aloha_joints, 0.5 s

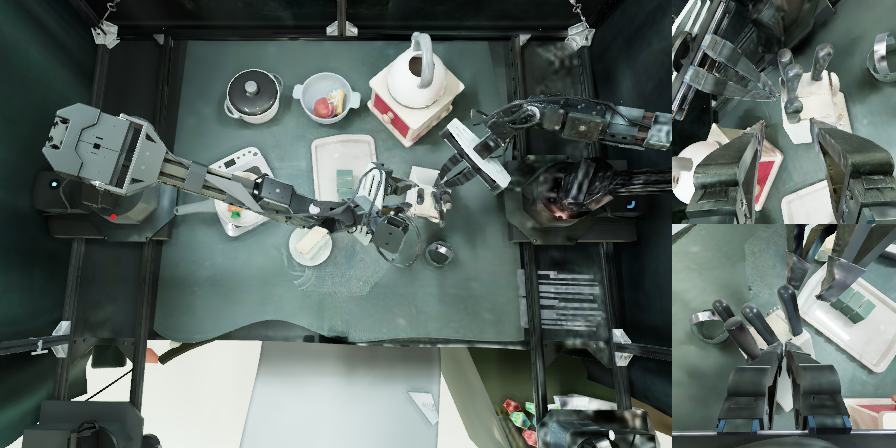R joints -24 -30 53 40 51 91, -4 -192 159, -33 50 -80, 73 67 12, 0. L joints -12 22 4 77 26 -40, -30 -133 174, 27 -83 -49, -72 17 -68, 36. Camera -230 1 946, 18 1 -98, 1 -100 -1
[-0.206, 0.385, 0.076, 1.338, 0.456, -0.706, 0.57, -0.424, -0.525, 0.925, 0.700, 0.895, 1.580, 0.00]

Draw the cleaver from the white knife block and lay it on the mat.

[-0.184, 0.462, 0.013, 1.326, 0.438, -0.674, 0.57, -0.411, -0.503, 0.952, 0.720, 0.858, 1.557, 0.00]
